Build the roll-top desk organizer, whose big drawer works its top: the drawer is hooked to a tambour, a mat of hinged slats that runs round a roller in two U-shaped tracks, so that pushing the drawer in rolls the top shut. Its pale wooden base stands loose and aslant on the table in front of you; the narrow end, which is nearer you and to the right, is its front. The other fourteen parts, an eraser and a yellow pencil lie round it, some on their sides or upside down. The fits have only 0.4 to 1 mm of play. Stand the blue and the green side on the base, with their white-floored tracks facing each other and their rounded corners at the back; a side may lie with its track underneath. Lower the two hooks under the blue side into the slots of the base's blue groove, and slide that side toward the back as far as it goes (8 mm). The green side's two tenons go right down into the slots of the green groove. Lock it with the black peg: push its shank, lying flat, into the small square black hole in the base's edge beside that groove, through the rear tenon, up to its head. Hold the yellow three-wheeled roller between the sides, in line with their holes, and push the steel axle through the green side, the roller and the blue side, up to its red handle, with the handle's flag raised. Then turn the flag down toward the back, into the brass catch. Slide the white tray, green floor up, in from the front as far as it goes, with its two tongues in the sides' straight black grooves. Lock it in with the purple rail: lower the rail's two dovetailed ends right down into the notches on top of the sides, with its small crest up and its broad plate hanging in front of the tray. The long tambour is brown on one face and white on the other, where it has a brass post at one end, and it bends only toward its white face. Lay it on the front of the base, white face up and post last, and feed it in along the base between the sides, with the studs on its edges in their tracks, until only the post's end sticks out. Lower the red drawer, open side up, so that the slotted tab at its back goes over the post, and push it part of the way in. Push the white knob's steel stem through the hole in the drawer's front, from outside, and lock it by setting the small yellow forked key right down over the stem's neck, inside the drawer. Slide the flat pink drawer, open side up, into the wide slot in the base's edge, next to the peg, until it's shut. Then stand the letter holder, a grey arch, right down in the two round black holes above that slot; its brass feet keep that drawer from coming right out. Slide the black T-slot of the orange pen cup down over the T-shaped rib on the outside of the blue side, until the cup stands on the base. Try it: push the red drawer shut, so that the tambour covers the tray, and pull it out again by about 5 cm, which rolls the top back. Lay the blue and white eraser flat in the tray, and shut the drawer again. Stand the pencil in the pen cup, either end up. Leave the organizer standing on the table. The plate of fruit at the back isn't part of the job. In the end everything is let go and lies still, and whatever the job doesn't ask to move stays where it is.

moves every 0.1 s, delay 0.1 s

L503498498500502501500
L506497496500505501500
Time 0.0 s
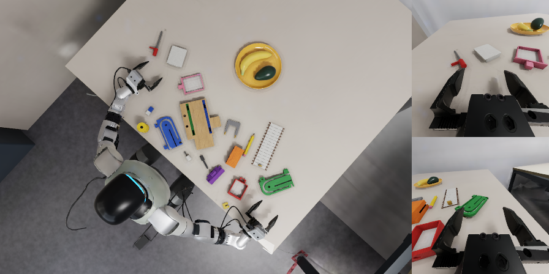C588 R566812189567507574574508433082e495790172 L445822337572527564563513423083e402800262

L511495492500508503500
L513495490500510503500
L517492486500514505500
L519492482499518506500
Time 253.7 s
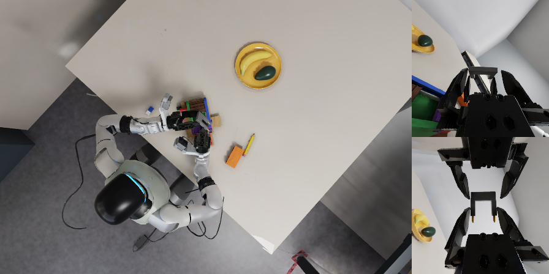C588 R496776273507442581495419442056e505783199 L496775279598480507488421439069e406792273

L502502500500500501460e503506496
L501500499500500500460
L501500499500500500460
L501500499500500500460
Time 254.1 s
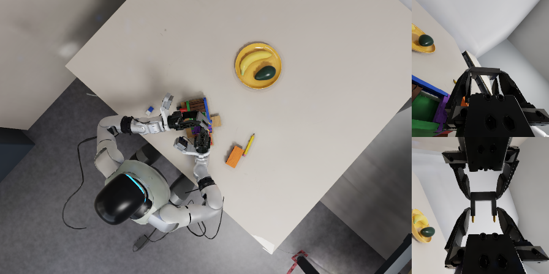C588 R496775273507441581494419441056e505783199 L497775280598480508489421439056e407794272

hold
hold
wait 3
R500500500500500500514
R500500500500500500512
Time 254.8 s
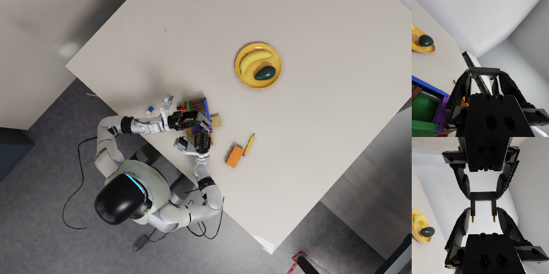C588 R496775273507441581494419442056e506783199 L497775280598481508490421439056e407794272

R500500500500500500510
hold
hold
hold
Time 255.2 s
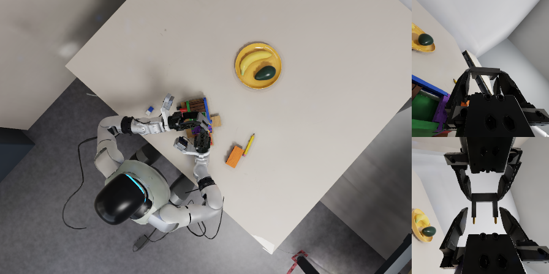C588 R496776273507442581495418443066e505783199 L497775279598481508489421439056e407794272

R500505492
R499511484
R498514477
R497513475499499501500
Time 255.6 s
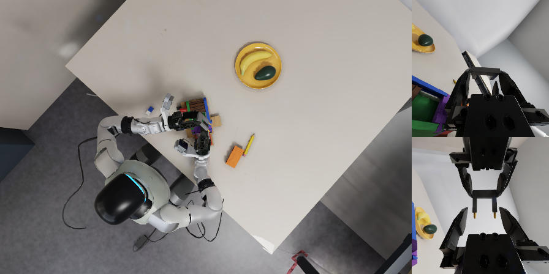C588 R496778270507442581494418442066e505784197 L497775279598481508489421439056e407794272

R495506479495497507500 L494496500502501501490
R494501483492495513500 L488491499504501503490
R492499488489495517500 L480485497508502505490e480487504
R491502490487495519500 L476483495510503508490e476482503
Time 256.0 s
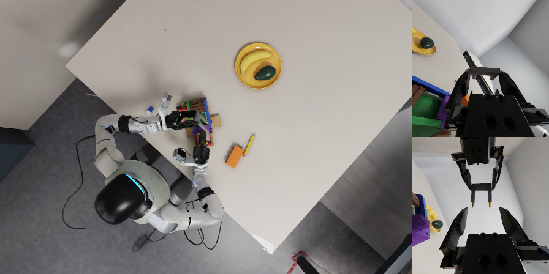C588 R495780263509447584503415447066e506782190 L494773280598482506491424435056e404791273

R490504492487494520500 L474486494514504510490
R490506493487494520500 L474490493516504512490
R489509496486494521496e498499485 L476498494516504513490
R488510497486494520500e497501486 L478502495516504513490
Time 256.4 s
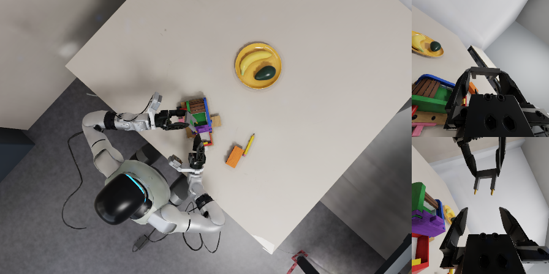C588 R492780260514463592525411461066e507780185 L485770278600496501498436423056e394782275

R488510498487494520495 L481508498516503513490
R488511499488494519500 L483511500516502513490e484479493
R488515499487494520500 L487516502516501514490e489486494
R487517499486495520500 L488519505518500514490
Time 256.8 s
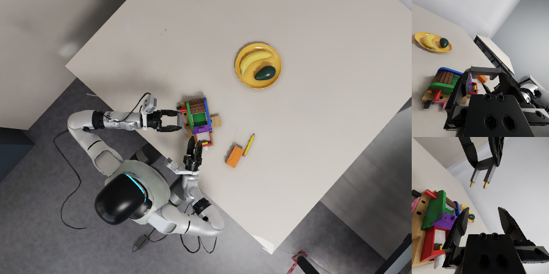C588 R489784260514480597546415476061e506780181 L478774277599513497504451413056e386771273

R487520498486495520500 L491526508518499516490
R487521498486494520500 L493531510518499516490
R488524497487494520500 L497537512517498517490
R488524497487494520500 L498544514516497518490
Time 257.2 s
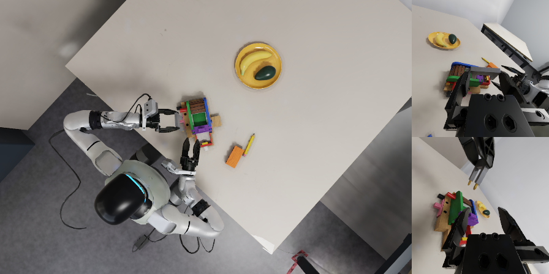C588 R486790260511499599565425492061e506780180 L476782279595530501509472404056e385768273

R491518497491496514500 L498535512510496513490
R493518497491497512500 L500538511508496512490
R493520497491497513500 L504540511508496512490
R493521497491497513500 L505542511509496513490
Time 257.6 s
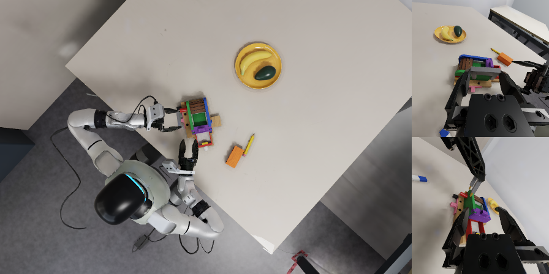C588 R483796260505512599578438504061e506780179 L478793281590542507513489402056e389772275

R494522497491497514500 L502542509507496512490
R494522496491496513500 L501535508505497510490
R494521496492497512500 L502527507504497507490
R496515497494498508500 L500519506503498505490
